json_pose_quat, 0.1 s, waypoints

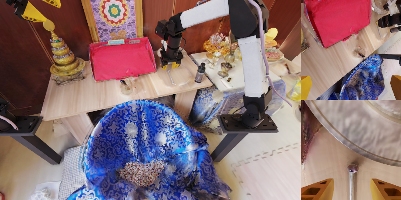R 336 -184 37, 16 3 -99, 17 -98 0, 40. L 221 249 337, 32 -55 -77, -22 -84 50, 90. Camera -315 -68 500, 67 -2 -75, -2 -100 1
{"right": {"position": [0.336, -0.184, 0.037], "rotation": [0.007, -0.993, -0.087, -0.083], "gripper": 0.040}, "left": {"position": [0.221, 0.249, 0.337], "rotation": [0.278, 0.940, -0.062, 0.189], "gripper": 0.090}}

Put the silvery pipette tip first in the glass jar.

{"right": {"position": [0.335, -0.187, 0.016], "rotation": [0.001, -0.994, -0.085, -0.072], "gripper": 0.039}, "left": {"position": [0.220, 0.248, 0.337], "rotation": [0.278, 0.940, -0.062, 0.187], "gripper": 0.091}}
